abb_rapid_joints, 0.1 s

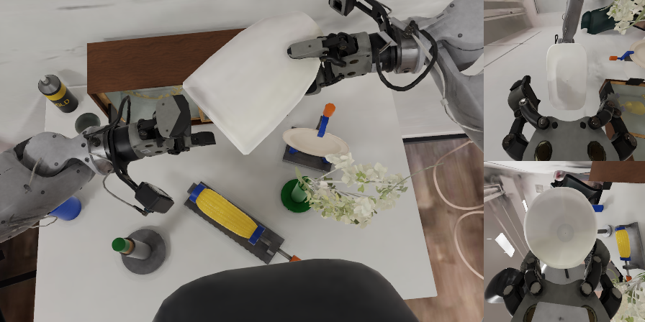R joints -4 -44 26 -73 64 15 70, 493 -93 425, 0 99 -17, 5 -17 -98, 88. L joints -18 -37 32 -99 80 36 46, 421 46 393, 8 -98 19, 4 -18 -98, 120. Camera 188 12 975, 28 -3 -96, -9 -100 0
T_ROB_R: MoveAbsJ [-4.1,-43.6,25.7,-73.3,64.5,15.1,69.8], vmax, fine, tool0;
T_ROB_R: g_MoveTo 88.1;
T_ROB_L: MoveAbsJ [-17.8,-36.8,32.1,-98.6,80.3,36.3,45.7], vmax, fine, tool0;
T_ROB_L: g_MoveTo 120.2;

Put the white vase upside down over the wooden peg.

T_ROB_R: g_MoveTo 47.7;
T_ROB_L: MoveAbsJ [-18.0,-38.9,31.6,-98.8,80.4,36.5,43.7], vmax, fine, tool0;
